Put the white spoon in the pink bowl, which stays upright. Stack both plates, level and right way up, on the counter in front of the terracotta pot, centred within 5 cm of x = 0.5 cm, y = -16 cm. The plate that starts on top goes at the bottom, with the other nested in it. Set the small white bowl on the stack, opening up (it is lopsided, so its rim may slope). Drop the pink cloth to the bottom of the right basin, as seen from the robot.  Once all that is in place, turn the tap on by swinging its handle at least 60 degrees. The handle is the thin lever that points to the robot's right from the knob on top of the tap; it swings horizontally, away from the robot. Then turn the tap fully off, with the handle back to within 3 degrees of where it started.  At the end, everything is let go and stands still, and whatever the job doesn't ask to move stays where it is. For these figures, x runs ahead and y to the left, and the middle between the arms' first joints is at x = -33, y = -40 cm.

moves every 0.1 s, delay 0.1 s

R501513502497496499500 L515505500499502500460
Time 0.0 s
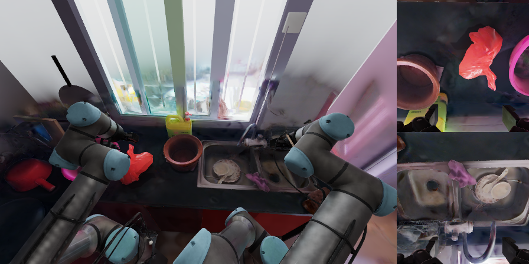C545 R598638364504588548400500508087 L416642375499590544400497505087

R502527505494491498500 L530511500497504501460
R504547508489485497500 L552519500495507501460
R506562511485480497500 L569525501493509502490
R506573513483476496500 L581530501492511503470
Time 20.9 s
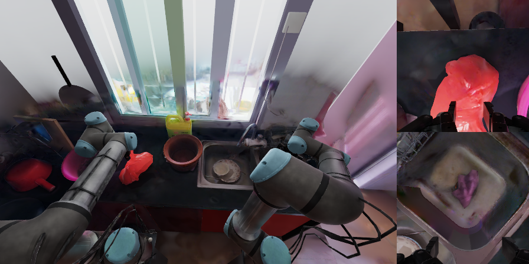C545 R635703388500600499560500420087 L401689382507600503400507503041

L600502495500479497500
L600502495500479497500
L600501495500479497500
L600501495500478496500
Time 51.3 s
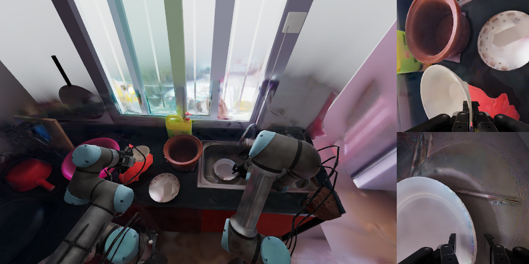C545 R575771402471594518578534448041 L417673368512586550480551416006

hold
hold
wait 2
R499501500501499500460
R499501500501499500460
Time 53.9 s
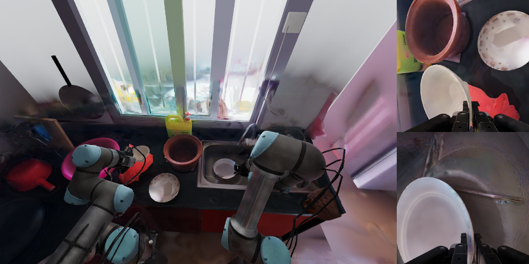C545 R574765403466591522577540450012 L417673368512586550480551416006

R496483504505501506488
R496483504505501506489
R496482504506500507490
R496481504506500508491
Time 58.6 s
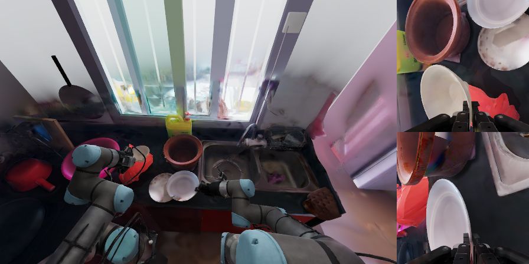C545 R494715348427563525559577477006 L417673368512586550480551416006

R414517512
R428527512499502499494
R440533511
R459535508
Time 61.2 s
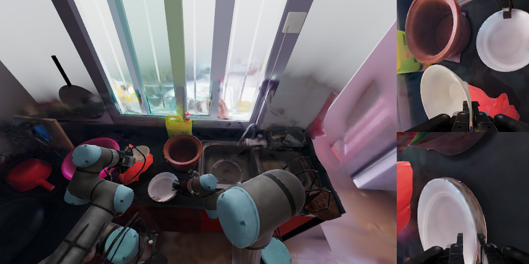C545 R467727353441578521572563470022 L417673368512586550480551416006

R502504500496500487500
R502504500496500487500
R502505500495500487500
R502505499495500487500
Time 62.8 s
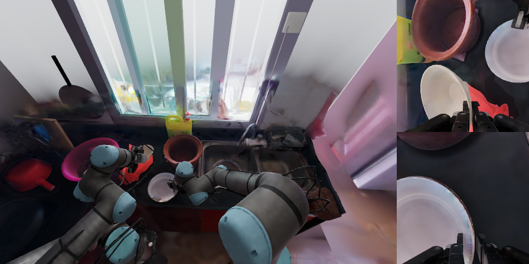C545 R469733353479598508591522465022 L425674370502586552498552414006

R520458496499501497500 L533503504503477500493
R526439498500502499500 L532504502503477500493
R543436503501505501500 L532505500504477501493
R558438506502507502500 L531506498504478501493
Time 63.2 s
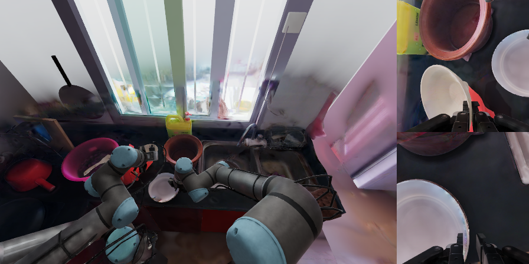C545 R474722352483598507591518463022 L433675371490585552516553417006

R570443509502509503500 L530508495505478501493
R578449510502511504500 L530509493505478501493
R583453513502512505500 L529511489506478501493
R585457515503512505500 L528512487507478501493
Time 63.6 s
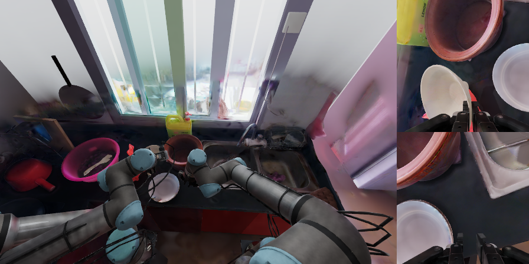C545 R491708355481598510588521457022 L441677370479583552531556423006

R587461519503513505500 L527514482508478502493
R587465522503513505500 L526516479509479502493
R588470527503514505500 L524518473510479502493
R588474530504514505500 L523520469510480503493
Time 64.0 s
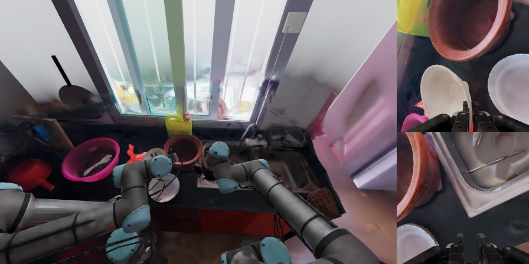C545 R509700360479597514582525449022 L447681366470580552542560432006

R588479535504514506500 L521523465511480503493
R588483538504514506500 L520526462512480503493
R587486541504514506500 L520535460512480503493
R587488543504514506500 L519544459512480503493
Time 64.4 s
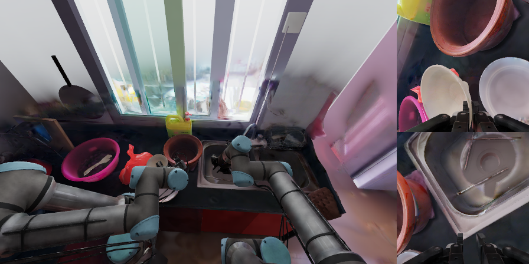C545 R530695370476595519574531441022 L453686358459574553551567445006

R587488545505515506500 L516557464511482503493
R587490545505515506500 L513568469509485503493
R587490545505515506500 L508570479506490502493
R587490546505514506500 L504570487504494502493
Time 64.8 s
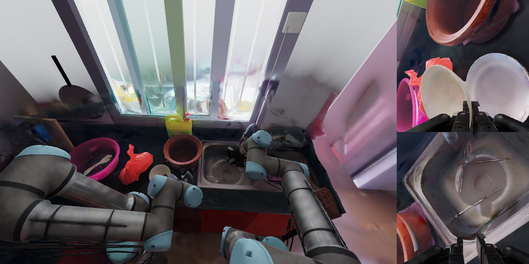C545 R553692383474593526563537432022 L458701349448568552556573461006

R587490546505514506500 L501552493502497501493
R587491547505514506500 L500535497
R588491547505515506500 L499519498
R588491547504515506500 L499509499
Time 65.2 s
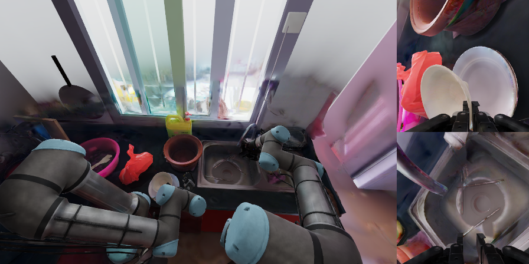C545 R574689395472590533553543427022 L458713347446567552557574464006

R588491546504515506500 L499504499
R588491546504514506500 L499502500
R588491546505514506500
R587491546505515506500
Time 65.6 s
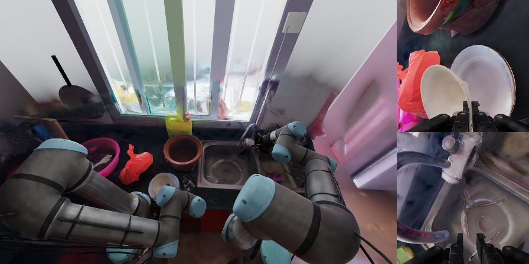C545 R594687407472588540541548423022 L458714347446567552557574464006

R587491547505515506500
R587491547505515506500
R586495549504515506500
R585499551504514506500
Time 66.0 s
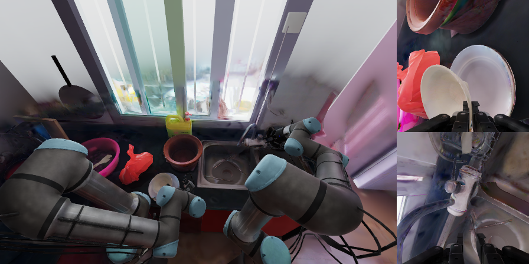C545 R615685419473584547529553420022 L458714347446567552557574464006

R573514556504513506500
R561527560504512505500
R539539556503509504500
R521546551502506503500
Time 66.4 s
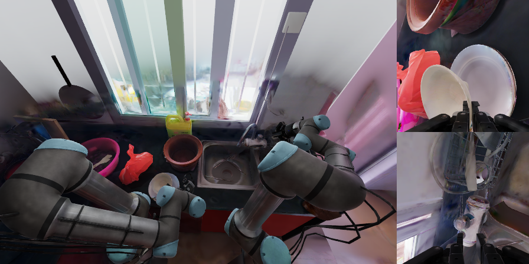C545 R630687431475582551519556420022 L458714347446567552557574464006

R508537537501503502500
R502526524
R500515513
R499507506
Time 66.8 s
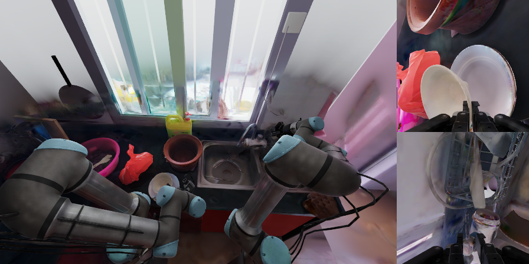C545 R634697441475581553515558420022 L458714347446567552557574464006

R499503503
R499501501
hold
hold
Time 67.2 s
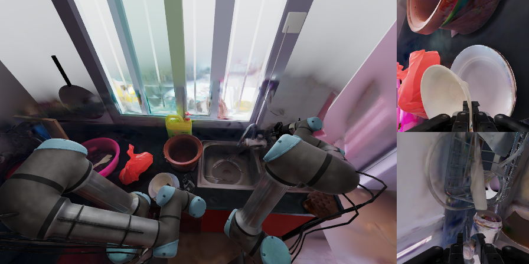C545 R634698442475581553515558420022 L458714347446567552557574464006

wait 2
L500512499
L499524499
L499536498
L498543498
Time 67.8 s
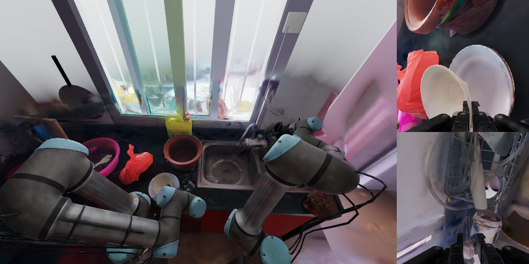C545 R633698442475581553515557420022 L458717347446567552557574464006

L498541498
L498537499
L499526499
L499516500
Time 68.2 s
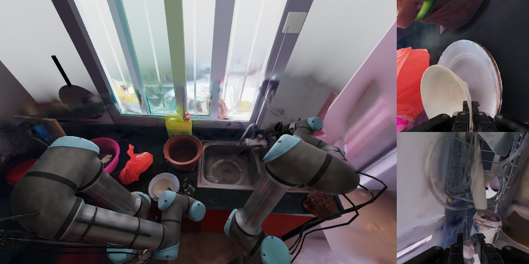C545 R634697442475581553515558420022 L458727347446567552557574464006

L499509500
L499504500
L499502500
hold
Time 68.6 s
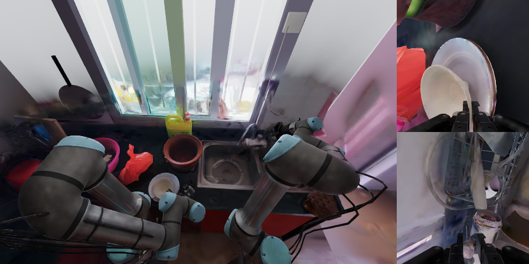C545 R634697442475581553515558420022 L458729347446567552557574464006

hold
hold
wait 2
R497511507 L499499500500500500514
R494521513 L498498501500500500512
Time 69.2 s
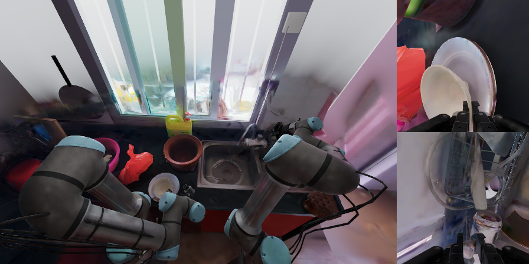C545 R634697442475581553515558420022 L458729347446567552557574464006

R491533522500501500500 L498497501500500500512
R488542527 L498495501500500500512
R488542528500502501500 L503490496
R489539526 L509484491
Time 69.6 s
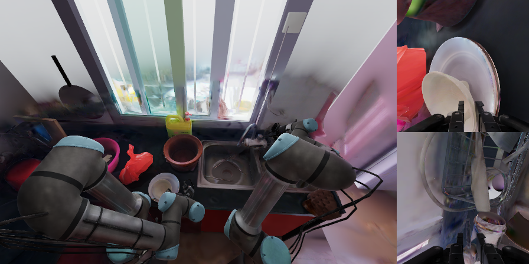C545 R632704446475581553514558420022 L457728347446566552556574464018

R492528519 L515474485
R495518512 L519465481
R497510507 L518448483
R498505504 L515434485
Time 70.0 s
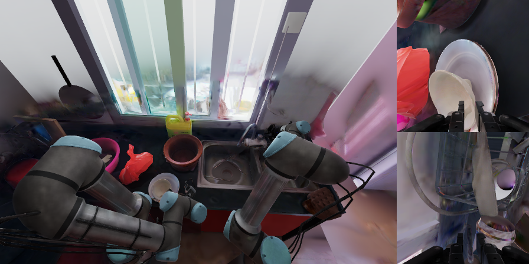C545 R629712451475581554513558419022 L460722344446566552556574464018

R499502502 L511423488
L509415490
L507412491
R501498499 L506410492
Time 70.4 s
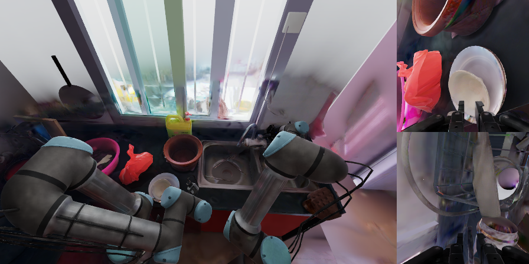C545 R629713452475581554513558419022 L463706341446566552556574464018

R501498499 L504417493
R501498499 L504425494
R501498499 L502446495
R501498499 L502465497
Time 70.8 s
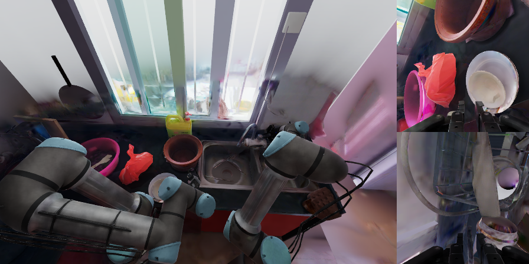C545 R629713452475581553513557419022 L464684339446566552556574464018

R501498500 L501481498
L501490499
L501495499
L501497499
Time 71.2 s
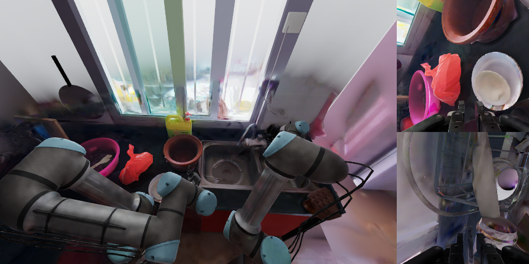C545 R629712452475581554513558419022 L465680339446566552556574464018

hold
hold
hold
hold
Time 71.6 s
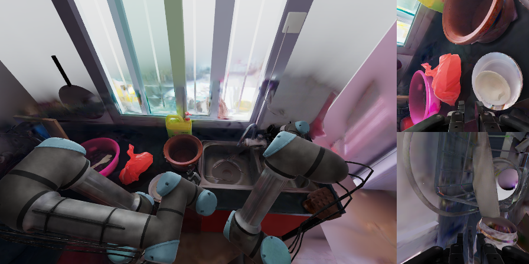C545 R629712452475581554513558419022 L465679339446567552557574464018

hold
R499501502501496497493
R498501505502492494493
R497501509503486490493
R496502512504481487490
R494502514505478485500
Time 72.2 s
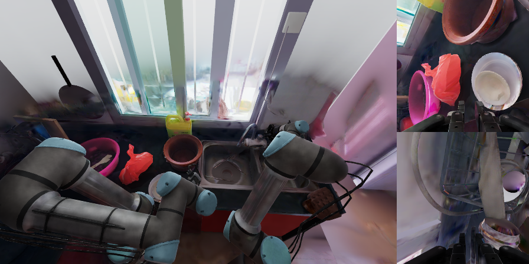C545 R629712453476581554520559421015 L465679339446567552557574464018

R493502515506476484500
R492502514507475484500
R491502514507474483500
R490502513507474483500
